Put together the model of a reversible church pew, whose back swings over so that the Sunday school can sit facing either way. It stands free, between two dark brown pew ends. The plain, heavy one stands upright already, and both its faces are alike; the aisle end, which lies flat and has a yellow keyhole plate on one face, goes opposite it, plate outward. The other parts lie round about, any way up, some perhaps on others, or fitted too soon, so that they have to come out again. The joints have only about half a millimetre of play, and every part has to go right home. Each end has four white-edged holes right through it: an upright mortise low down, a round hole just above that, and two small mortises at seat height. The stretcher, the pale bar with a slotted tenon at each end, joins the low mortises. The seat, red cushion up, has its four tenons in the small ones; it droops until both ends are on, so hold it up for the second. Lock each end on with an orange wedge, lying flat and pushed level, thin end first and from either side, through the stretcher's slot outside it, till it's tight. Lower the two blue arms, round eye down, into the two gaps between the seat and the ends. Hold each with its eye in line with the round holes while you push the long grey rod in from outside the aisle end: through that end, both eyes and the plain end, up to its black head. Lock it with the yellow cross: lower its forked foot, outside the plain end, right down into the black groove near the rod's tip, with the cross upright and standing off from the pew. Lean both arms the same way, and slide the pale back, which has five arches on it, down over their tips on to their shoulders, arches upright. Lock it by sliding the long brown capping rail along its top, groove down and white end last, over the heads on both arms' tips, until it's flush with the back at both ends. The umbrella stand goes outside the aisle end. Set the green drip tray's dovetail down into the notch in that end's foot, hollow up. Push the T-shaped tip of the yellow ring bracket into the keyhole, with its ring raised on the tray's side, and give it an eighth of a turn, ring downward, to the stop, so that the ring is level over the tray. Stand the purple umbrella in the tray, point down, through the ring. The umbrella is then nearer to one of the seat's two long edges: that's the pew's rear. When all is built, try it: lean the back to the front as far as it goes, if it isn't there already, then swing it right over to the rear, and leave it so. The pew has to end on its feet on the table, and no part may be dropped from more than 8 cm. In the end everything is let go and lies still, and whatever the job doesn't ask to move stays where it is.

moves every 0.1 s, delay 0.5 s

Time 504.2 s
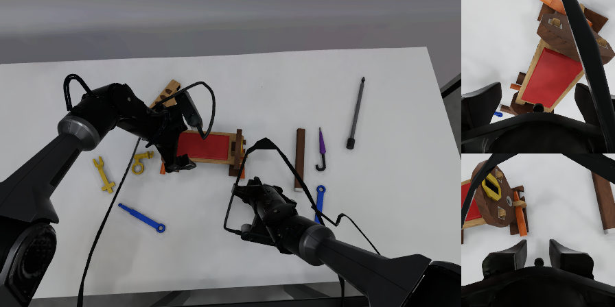C571 R518681288484587547592530475034 L476663309540592499470514594092

R499502505477525531518 L480496492482460496500
R498505507475524531513 L481498495482460496500
R494506512474522531509 L482502497482460495495
R490505518474521533500 L482505499481461495495
R485505523474519534500 L483508502481461495500
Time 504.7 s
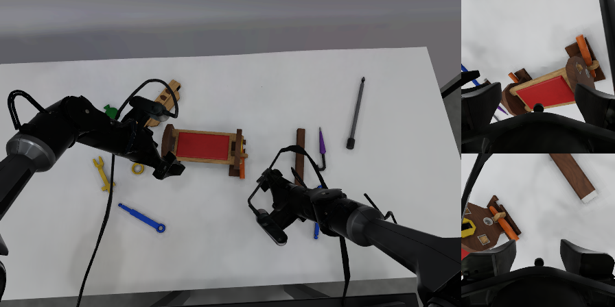C571 R524680288462587532557549434064 L466657300545589500427537558092

R482504526473517535500 L484510503480462495500
R477505527473512535500 L486515505479462495500
R474505527473508535500 L487520506478462495500
R480503516482504524500 L488527508476463495500
R489500505490502514500 L489530510476463495500
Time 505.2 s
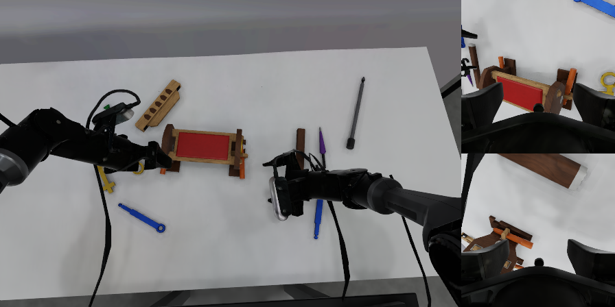C571 R523682294436574521507532405082 L457657296551586503414551494088

R495498499496500506500 L491532513475463495500
R497498499498500504500 L493532518476464496500
R498499500498500504500 L495535522476464496500
R498499499499499504500 L497539523476464496500
L502540522477466496500
